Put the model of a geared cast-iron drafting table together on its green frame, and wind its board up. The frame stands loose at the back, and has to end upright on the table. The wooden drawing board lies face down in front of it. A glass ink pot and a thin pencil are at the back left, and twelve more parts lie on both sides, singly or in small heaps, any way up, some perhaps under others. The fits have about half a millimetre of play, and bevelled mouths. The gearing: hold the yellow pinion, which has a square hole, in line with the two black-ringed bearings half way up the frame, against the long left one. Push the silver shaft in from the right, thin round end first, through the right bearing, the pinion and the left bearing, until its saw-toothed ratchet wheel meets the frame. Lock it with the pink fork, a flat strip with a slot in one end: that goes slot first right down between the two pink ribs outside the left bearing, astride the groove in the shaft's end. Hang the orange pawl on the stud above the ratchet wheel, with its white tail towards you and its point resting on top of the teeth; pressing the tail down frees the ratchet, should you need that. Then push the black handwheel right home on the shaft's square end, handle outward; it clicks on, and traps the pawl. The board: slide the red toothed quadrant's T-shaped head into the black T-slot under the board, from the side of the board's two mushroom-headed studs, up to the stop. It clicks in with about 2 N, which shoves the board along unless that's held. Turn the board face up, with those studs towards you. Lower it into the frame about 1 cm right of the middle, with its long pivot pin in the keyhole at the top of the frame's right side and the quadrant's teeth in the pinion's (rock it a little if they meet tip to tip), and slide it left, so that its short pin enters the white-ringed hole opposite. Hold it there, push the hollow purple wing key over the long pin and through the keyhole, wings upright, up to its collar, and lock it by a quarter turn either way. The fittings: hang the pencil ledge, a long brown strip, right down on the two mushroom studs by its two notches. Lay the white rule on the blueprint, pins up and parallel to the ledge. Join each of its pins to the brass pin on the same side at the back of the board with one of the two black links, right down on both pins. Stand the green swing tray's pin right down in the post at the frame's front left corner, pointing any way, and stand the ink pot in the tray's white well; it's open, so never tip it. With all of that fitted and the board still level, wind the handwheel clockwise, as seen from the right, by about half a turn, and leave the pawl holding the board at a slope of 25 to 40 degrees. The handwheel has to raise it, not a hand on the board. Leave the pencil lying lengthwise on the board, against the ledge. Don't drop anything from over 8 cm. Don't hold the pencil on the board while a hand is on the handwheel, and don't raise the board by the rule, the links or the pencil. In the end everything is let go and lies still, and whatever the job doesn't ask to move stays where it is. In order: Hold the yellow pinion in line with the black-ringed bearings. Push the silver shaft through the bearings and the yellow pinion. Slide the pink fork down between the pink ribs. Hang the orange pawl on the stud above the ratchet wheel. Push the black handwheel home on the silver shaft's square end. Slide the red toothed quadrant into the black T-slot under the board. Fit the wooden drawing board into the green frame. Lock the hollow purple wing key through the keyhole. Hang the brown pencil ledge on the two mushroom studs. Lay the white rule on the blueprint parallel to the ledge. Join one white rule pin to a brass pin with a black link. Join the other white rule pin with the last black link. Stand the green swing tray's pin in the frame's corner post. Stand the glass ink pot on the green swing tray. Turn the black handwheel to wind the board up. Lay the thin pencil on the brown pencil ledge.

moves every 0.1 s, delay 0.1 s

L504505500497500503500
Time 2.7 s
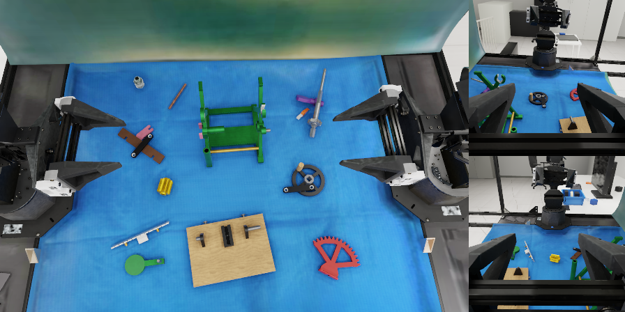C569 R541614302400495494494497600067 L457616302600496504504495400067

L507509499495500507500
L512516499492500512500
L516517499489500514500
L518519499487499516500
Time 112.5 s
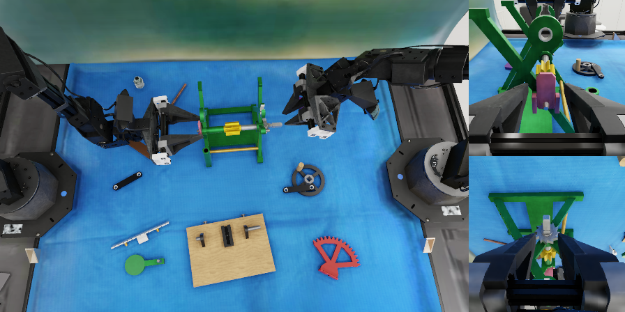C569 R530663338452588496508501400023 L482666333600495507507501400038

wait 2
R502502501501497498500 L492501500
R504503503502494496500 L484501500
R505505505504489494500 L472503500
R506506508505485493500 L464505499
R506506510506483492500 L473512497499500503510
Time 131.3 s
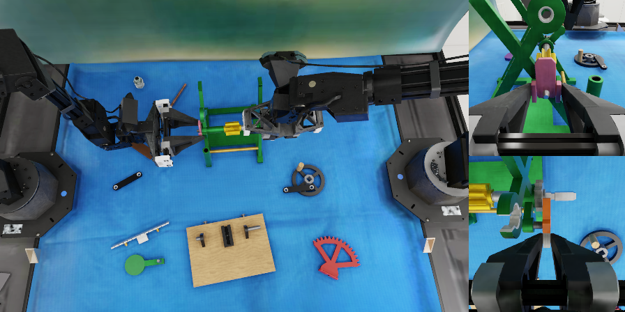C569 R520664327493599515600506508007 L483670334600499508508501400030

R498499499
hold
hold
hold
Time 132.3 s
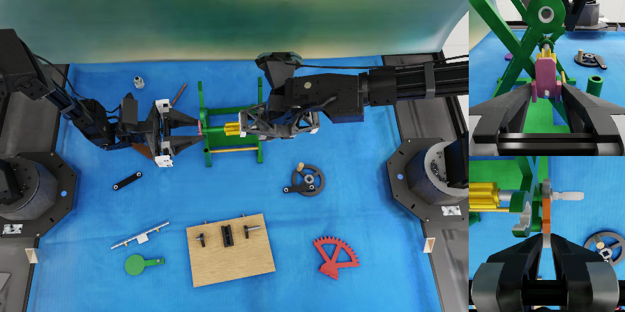C569 R518664326494599515600505508007 L483670334600499508508501400030

R498500501
hold
hold
hold
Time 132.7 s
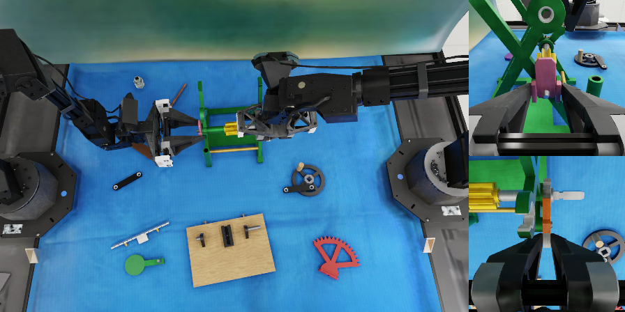C569 R518664326496599515600502508007 L483670334600499508508501400030

hold
hold
hold
hold
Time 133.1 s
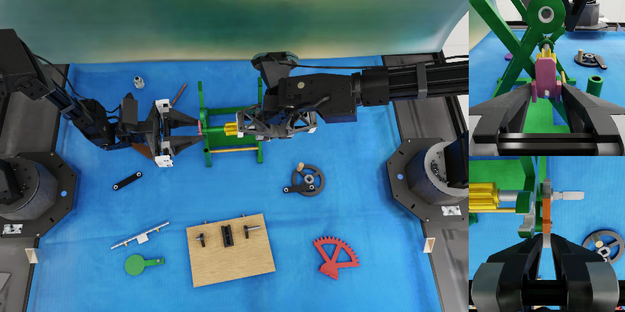C569 R518664326497599515600502508007 L483670334600499508508501400030

R499500501500500501519
R499500500500499501519
R500501500500500501515
R502501500
R503501499
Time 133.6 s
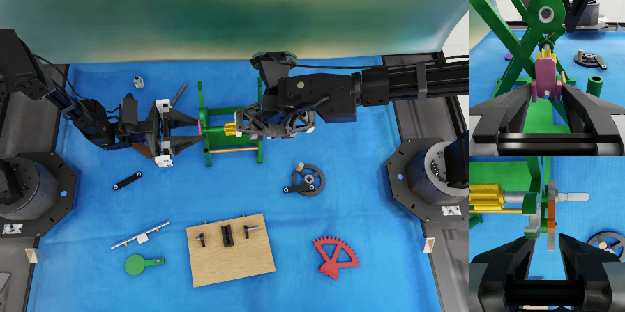C569 R517663327495599516600504508025 L483670334600499508508501400030

R503501499
R503501499
R503501499
R503501499
R503501500
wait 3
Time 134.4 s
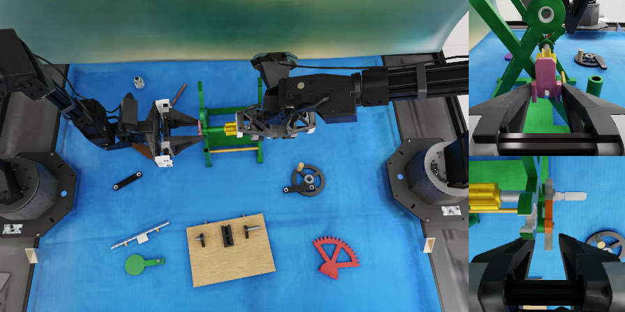C569 R518664326496599515600503508025 L483670334600499508508501400030

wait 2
R500488498
R500476496
R498470491500493499500
R496470485500486500500
R495482481500480499500
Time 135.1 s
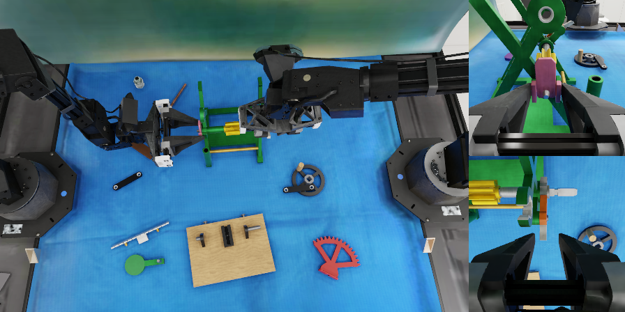C569 R520657325498599515599500513025 L483670334600499508508501400030

R494491480499477499500
R495498481499476499500
R495499482499477500500
R496501481500477499500
